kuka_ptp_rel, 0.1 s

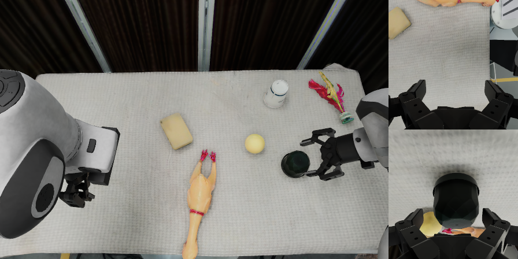R joints -2 29 -15 -118 50 114 -13, 518 -268 67, -9 66 -75, -99 -13 0, 85. L joints 1 -40 0 -152 -1 112 44, 333 252 308, -1 -1 -100, -100 -3 1, 85. Camera 216 24 886, 39 6 -92, 14 -99 0

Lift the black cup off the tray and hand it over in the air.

R: PTP_REL {A1 0.05, A2 0.10, A3 0.14, A4 -0.14, A5 0.20, A6 0.26, A7 -0.12}
